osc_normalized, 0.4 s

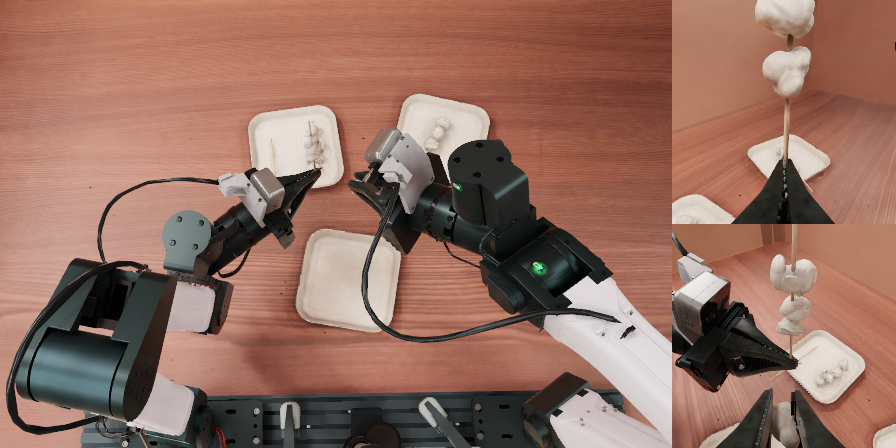R 276 5 258, 49 75 -43, 83 -56 -3, 13. L 318 68 185, 58 -81 6, -81 -58 1, 1. Camera 19 28 894, 31 1 -95, -2 -100 -2

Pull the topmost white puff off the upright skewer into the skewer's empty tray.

[-0.056, -0.047, -0.344, -0.113, 0.082, 0.002, 0.75, 0.000, 0.000, 0.000, 0.000, 0.000, 0.000, 1.00]
